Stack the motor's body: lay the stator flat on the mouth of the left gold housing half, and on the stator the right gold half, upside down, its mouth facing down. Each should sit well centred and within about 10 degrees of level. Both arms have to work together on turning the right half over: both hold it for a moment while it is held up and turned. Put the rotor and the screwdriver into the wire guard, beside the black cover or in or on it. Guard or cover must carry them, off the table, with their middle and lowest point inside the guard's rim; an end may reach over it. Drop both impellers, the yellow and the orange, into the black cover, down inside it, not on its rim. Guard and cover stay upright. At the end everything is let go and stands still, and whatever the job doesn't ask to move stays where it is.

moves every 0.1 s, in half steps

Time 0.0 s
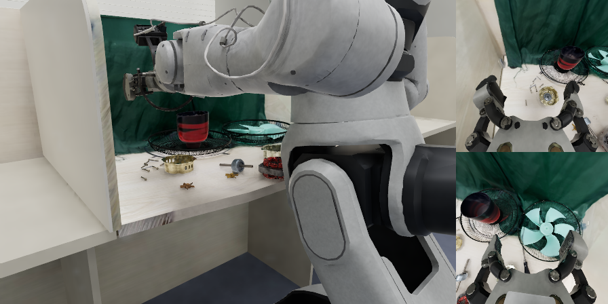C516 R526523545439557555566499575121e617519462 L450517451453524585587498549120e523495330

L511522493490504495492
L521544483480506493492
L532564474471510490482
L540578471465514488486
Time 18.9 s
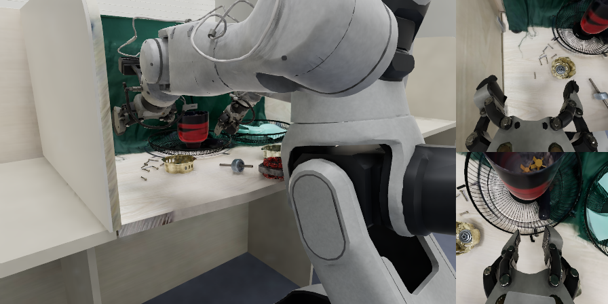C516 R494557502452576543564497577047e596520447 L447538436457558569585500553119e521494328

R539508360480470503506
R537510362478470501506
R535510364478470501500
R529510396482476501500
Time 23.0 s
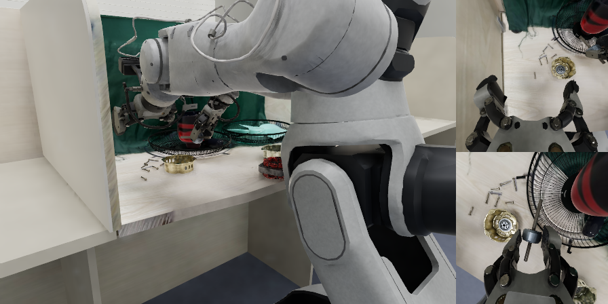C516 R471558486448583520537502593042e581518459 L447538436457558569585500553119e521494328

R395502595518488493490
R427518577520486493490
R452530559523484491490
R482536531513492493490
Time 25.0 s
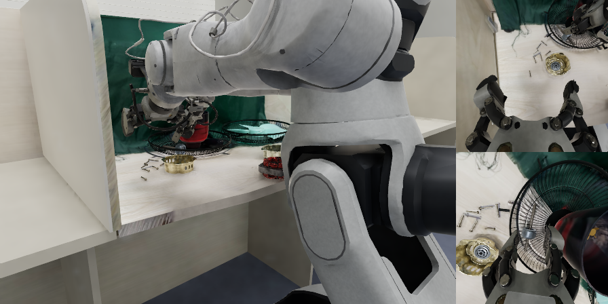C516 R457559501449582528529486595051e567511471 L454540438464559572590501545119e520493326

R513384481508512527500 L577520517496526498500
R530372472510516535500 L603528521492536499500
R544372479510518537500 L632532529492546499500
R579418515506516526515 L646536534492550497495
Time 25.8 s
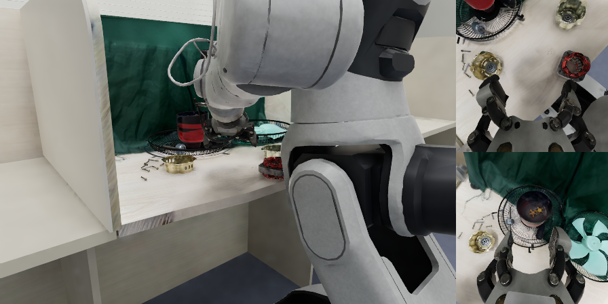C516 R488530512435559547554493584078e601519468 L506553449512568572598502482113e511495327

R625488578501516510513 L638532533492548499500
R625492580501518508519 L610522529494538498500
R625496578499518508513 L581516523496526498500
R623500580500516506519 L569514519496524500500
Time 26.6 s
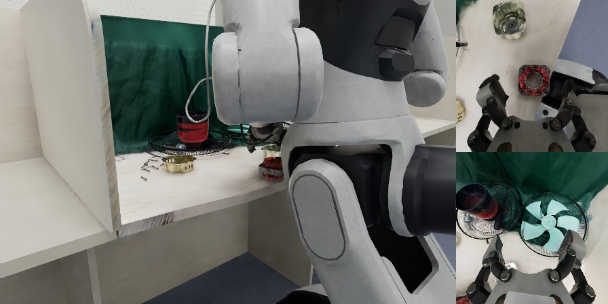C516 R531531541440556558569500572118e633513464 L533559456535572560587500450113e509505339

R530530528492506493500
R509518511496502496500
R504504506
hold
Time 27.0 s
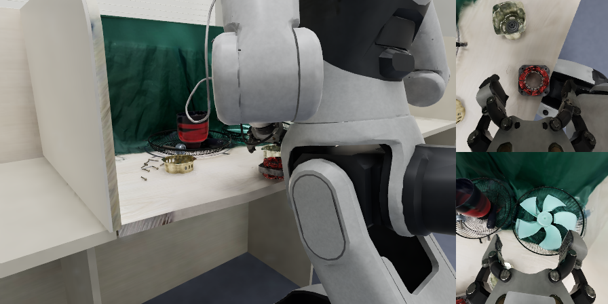C516 R533534543443559557571500571119e633512465 L534559456535572560587500450113e509505339

hold
L502518500500504500500
L502536498500510500500
L500548496498508500500
L498552498
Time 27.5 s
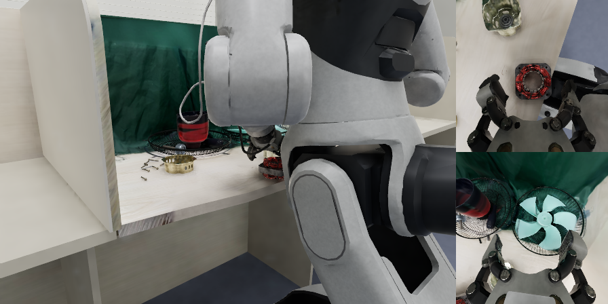C516 R533534544443559557571500571119e633512465 L534566456538572558584500446113e506506341

L500544498
L498536500
L500516502500502500460
L500502500500500500460
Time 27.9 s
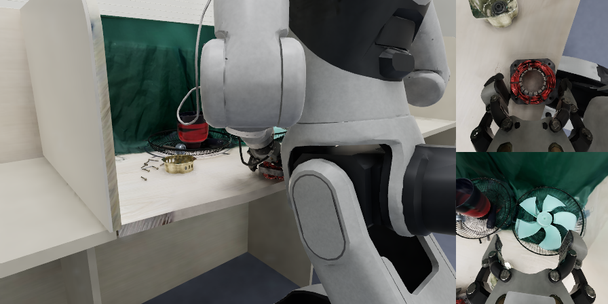C516 R533534544443559557571500571119e633512465 L534572455538572558584500445095e505507342

L500496502500500500464
L500498502500500500476
L500498502500500500476
L500498502500500500476
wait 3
L496478502
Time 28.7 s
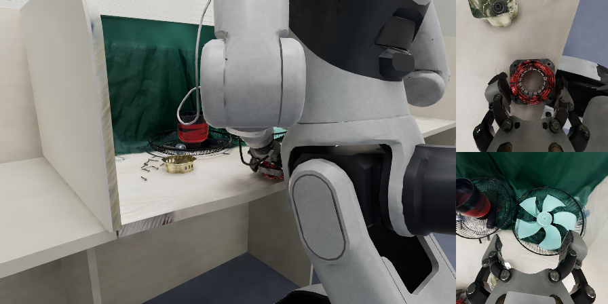C516 R533534544443559557571500571119e633512465 L534572455538573557583499445089e505507342

L490460503502498500490
L443444514504488498490
L398444519502480498490
L362454525502476502490
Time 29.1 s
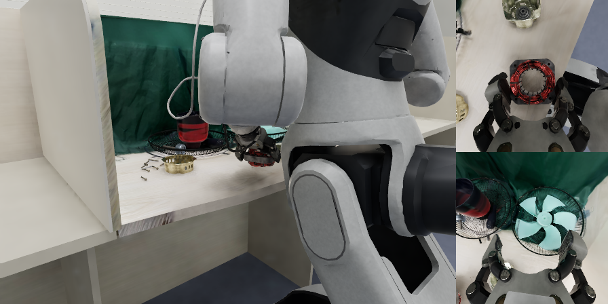C516 R533534544443559557571500571119e633512465 L520563457534573560588498453089e504506341

L358460527502476502490
L352468528502476504490
L352472528502476504490
L350480526502474502490
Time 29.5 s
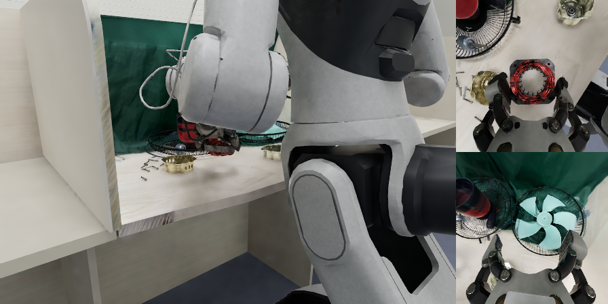C516 R533534544443559557571500571119e633512465 L492558462523573565595498469089e499508345

L350484526502474502490
L368496523502474504490
L386504520502476502490
L429512513502482500490
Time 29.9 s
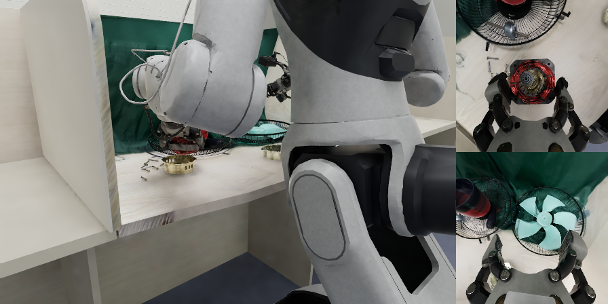C516 R533534544443559557571500571119e633512465 L468559465511573567599499485089e494510350

L455514511502486502490
L485508507502494500490
L496498506
L500492506
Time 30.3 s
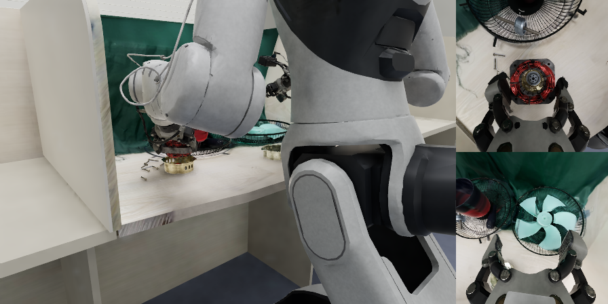C516 R533534544443559557571500571119e633512465 L465561466508573568599500489089e494510352

L500494504
L498494504
L498494504
L498494504
L498496502
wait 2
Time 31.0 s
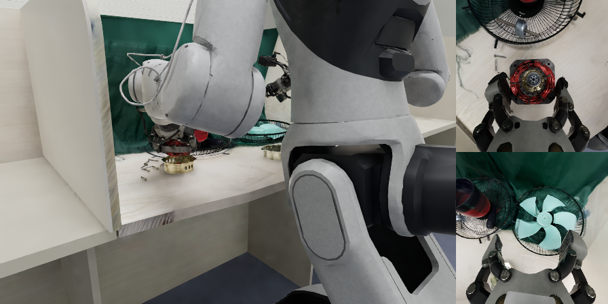C516 R533534544443559557571500571119e633512465 L464560466507573568599500489089e494510352

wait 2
L500510500
L502520500
L504528498
L506528500
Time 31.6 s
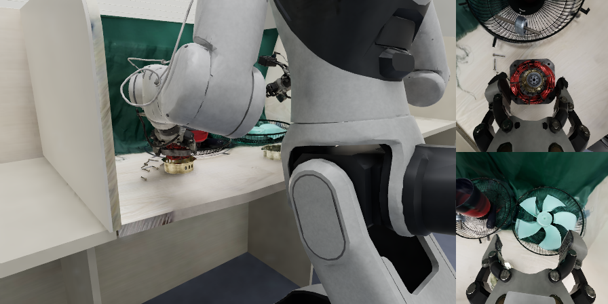C516 R533534544443559557571500571119e633512465 L464563467507572569599500489089e494510352

L504524500
L504520500
L504510500500500498520
L504504500498500498520
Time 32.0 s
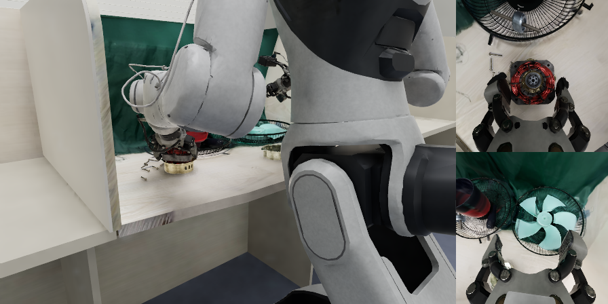C516 R533534544443559557571500571119e633512465 L465566467508572569599500489091e494511352

L502504500498500500516
L500510496
L502510494
L502510494
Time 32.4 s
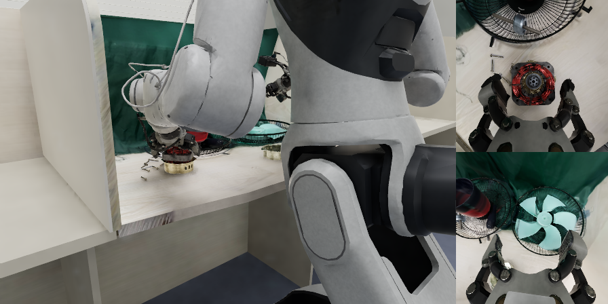C516 R533534544443559557571500571119e633512465 L464565467507572569599500489108e494511353

L502508494
L502506496
L500504496
L500502498
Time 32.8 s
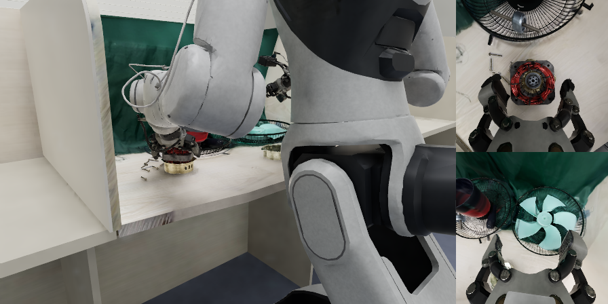C516 R533534544443559557571500571119e634512464 L465566467508572569599500489108e494511352

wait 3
R503512480498496498500 L500484500
R505526458496492494500 L500466500
R508540434493486491500 L490426493504492502500
R509548420493484491500 L483398481506484502500
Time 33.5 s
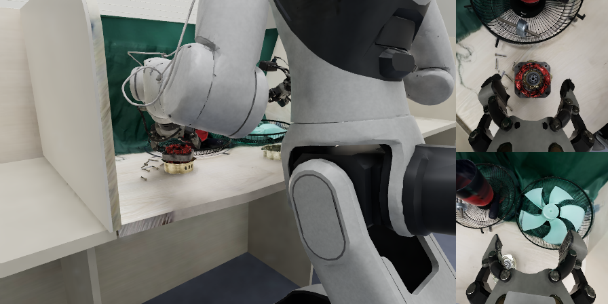C516 R534540534442563552566499575119e637511461 L464556465505572569600499493108e496510350

R513560403491482489500 L471390456512468503500
R514568387489478485500 L458396433516454505500
R514568385489476485500 L454428411516446505508
R513566389489478487500 L449454400518444505508
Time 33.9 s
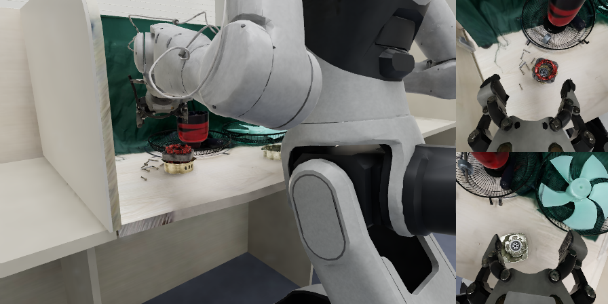C516 R537553513441571538553499585119e644506455 L455538452478564574596502527112e510505339

R512554413491484489500 L456486407512452501508
R509540432493486491500 L463502421510462501500
R505530448496490496500 L474506444508472503500
R507528454496492496500 L481510457504478500500
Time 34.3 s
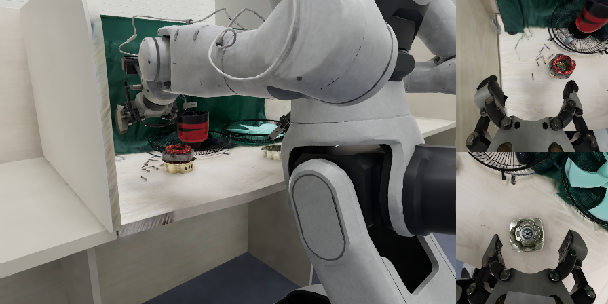C516 R538560500442576530545500589119e647504453 L448538438459558570586500550118e525497333

R506518470496494496500 L489504479502490500500
R503508490 L494500494
hold
hold
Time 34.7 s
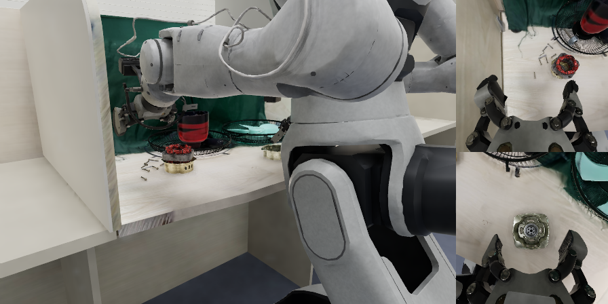C516 R539562498442577528544500590119e648503452 L447538436457558569585500553118e527497333

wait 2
R496514498
R492528497
R492540497
R496544500
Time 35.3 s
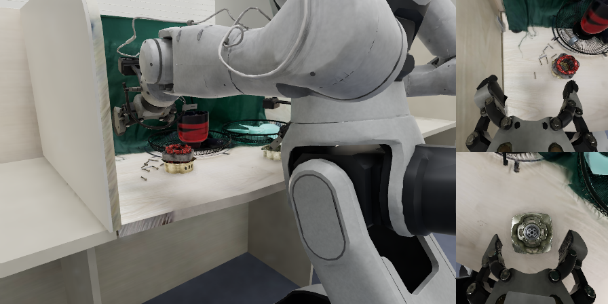C516 R538568497442577528543500590119e646505452 L447538436457558569585500553118e527497333

R498536500
R498528500
R498512500500502502460
R500502498500502500460
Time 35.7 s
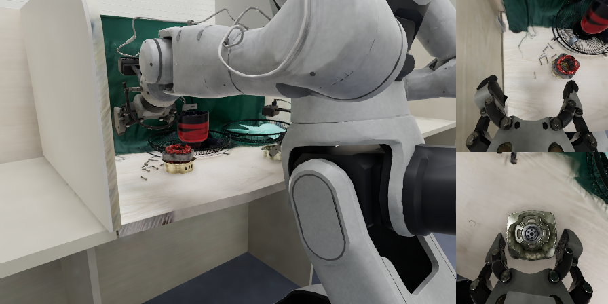C516 R538573498442577528544500590101e645506452 L447538436457558569585500553118e527497333

R500498498500500500460
R498498498500500500471
R498498500500500502471
R498498500500500502471
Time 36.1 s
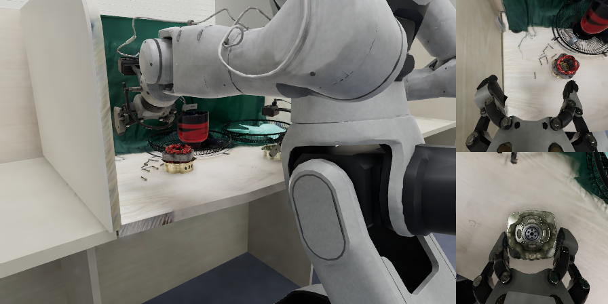C516 R537573497442577528544500590095e645505452 L447538436457558569585500553118e527497333

hold
hold
hold
R500478502
R500456500
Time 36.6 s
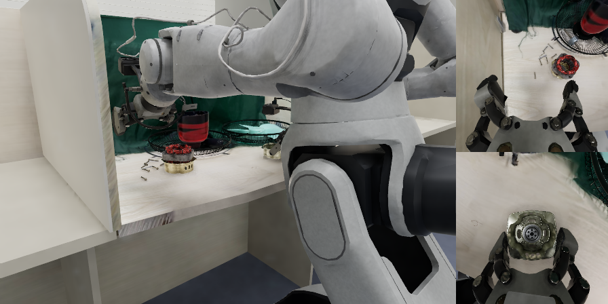C516 R538570497442577528544500590095e645506451 L447538436457558569585500553118e527497333

R486418493486506505490
R475394484471512510490
R447420478453520521490 L521488511512506497500
R432466469434526526490 L541476523524512496500
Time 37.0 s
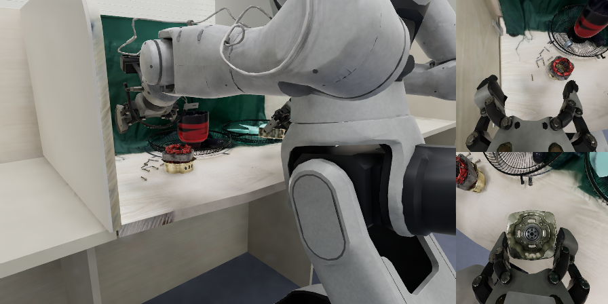C516 R532555493439577515550523584095e642507450 L448537438459555573586497551118e527496332

R426480467424526525490 L554472526530516494500
R424468467424524525490 L562470528535520492500
R422444469424520527490 L580464537545526491500
R422428469422514527490 L593456544551528489500
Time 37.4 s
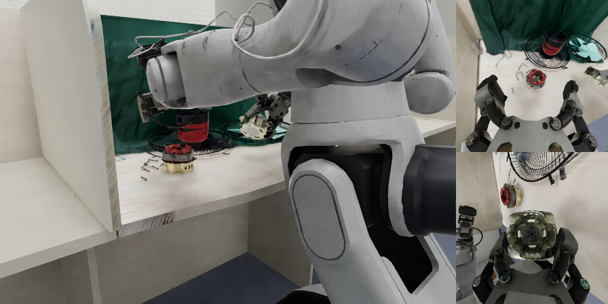C516 R516547482424562480551576541095e624517446 L464526446476528593593480530118e529492329

R425406477422508527490 L597456547553530487500
R429388479422504529490e434518528 L597454549553532487500
R441374488426500529490e445512536 L593454550553530489500
R452374493430496527490 L591452550553530489500
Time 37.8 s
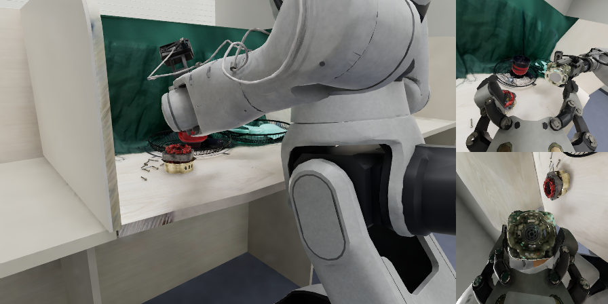C516 R504527478415532458537593495095e611520449 L481516455496494600595468502118e527494331

R462388497444494524490 L569464541539524491500
R472406500455494521490e465504518 L550476529526516494500e459526515
R482434501469496514490e489502521 L542476525524512496500e453522511
R488460499479496509490 L547480523524516496500
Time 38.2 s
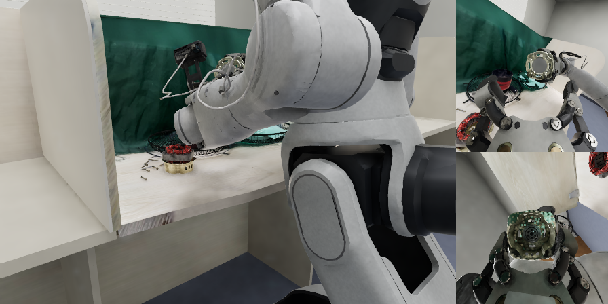C516 R498506477414501449523590462095e602521452 L494509462510468594592466479118e520500335

R492478497490498505490 L527488516514510497500
R496490498e502500506 L508500507
Re507500509
hold
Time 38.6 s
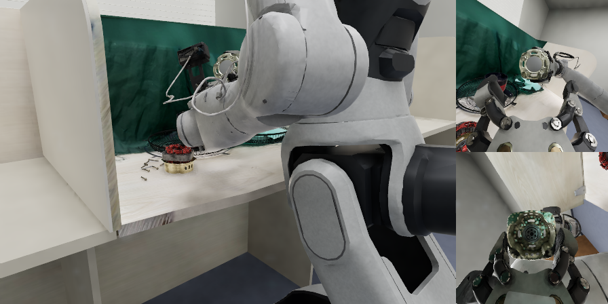C516 R497505477414498448522589460095e602521453 L496508463512464592591466475118e518502337

hold
hold
L505496516
L506492530
L509486547
